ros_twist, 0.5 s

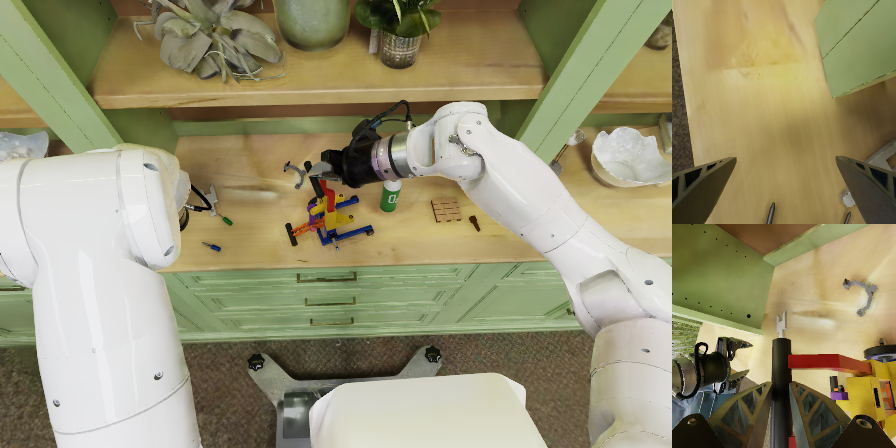R 530 73 220, 28 76 -59, 20 -65 -74, 15. L 521 409 64, 26 28 -92, 96 -21 20, 76. Camera 85 53 809, 50 -2 -87, -5 -100 0

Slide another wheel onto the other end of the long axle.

right_twist: {linear: {x: 0.000, y: 0.000, z: 0.000}, angular: {x: 0.00, y: 0.00, z: 0.00}}
right_gripper: {position: 0.000}
left_twist: {linear: {x: -0.023, y: 0.112, z: -0.009}, angular: {x: 0.40, y: -0.05, z: -0.13}}
left_gripper: {position: 0.075}
